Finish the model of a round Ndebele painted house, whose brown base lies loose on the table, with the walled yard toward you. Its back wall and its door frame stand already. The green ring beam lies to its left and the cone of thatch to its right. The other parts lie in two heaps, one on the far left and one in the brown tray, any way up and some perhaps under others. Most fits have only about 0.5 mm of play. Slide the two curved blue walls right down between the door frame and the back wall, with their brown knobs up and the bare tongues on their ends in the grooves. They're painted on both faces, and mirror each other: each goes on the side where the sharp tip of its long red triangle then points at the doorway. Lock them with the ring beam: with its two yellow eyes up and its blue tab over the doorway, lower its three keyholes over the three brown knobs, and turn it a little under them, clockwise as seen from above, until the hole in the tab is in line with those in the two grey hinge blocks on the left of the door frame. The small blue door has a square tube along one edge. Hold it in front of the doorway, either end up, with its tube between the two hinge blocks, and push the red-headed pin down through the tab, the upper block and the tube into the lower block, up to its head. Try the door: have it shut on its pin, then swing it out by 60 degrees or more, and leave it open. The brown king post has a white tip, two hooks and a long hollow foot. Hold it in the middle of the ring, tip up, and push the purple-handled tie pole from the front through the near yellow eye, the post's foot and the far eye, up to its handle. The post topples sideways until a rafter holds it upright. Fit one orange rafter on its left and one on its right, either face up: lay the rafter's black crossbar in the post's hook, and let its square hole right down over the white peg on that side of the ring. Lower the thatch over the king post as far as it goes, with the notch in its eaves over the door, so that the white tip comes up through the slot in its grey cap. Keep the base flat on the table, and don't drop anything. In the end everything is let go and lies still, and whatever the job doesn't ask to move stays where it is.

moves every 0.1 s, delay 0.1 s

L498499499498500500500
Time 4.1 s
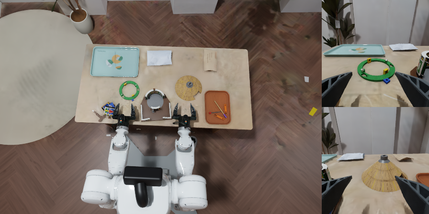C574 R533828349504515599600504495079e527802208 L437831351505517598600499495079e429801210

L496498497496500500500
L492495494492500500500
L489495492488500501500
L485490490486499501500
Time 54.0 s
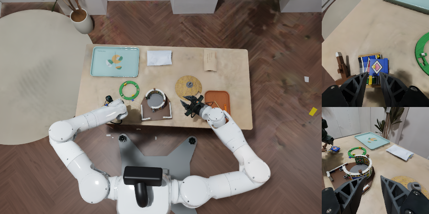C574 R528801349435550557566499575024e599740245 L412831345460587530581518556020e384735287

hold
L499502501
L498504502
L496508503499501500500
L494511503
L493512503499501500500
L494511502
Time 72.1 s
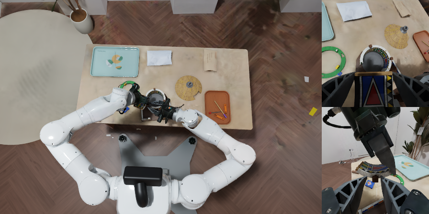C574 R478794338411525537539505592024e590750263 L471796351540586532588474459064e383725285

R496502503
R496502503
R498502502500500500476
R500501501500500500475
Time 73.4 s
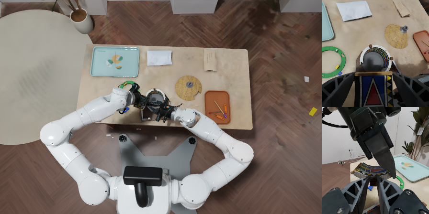C574 R476794339411525537539505592011e588751264 L471796351540586532588474459065e383725285

L500500500500500500496
L500501500499500500488
L500501500499500500494
hold
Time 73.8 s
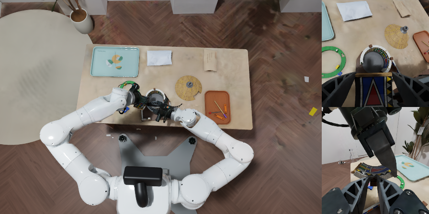C574 R476794339411525537539505592011e588751264 L471796351540586532588474460064e383725285

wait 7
L500500500500500500505
L500499499500500500505
R500498501500499498490 L500497498500500500505
R500497501500499495490 L499495497
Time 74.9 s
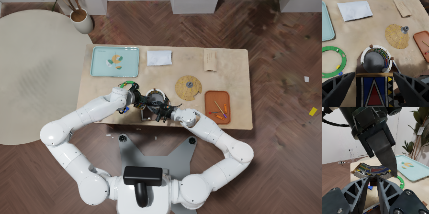C574 R476794339411527536539505592011e588750265 L470796351540586532588474460069e383724285

R499495503501499491490 L496491496
R497494504501498489490 L492488495
R496493505502497487490 L488487494500499500500
R496494505502496485490 L485487492500498501500
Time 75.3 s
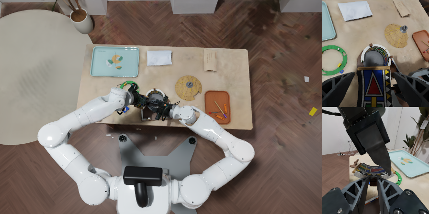C574 R477794340416541535537498593011e587747268 L468792349540586532588474460070e380723282

R496494505501496485490 L481489490500497502500
R496496506501496485490 L479492488500497502500
R497499506501495485490 L474498486499495503505
R497500506500495485490 L472502485498494503505
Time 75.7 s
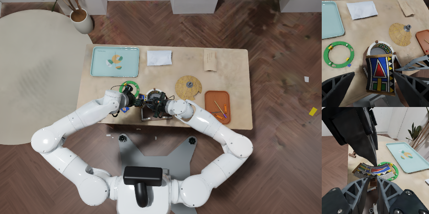C574 R475792342425559530530490595011e583741274 L459790345534588533591478465072e375722277

R497501506500496485490 L471505485499494503500
R497501506500495485490 L470507485499494504500
R497502505500495487490 L471510485498494504500
R498502506500496488490e483492514 L472511485498494504500
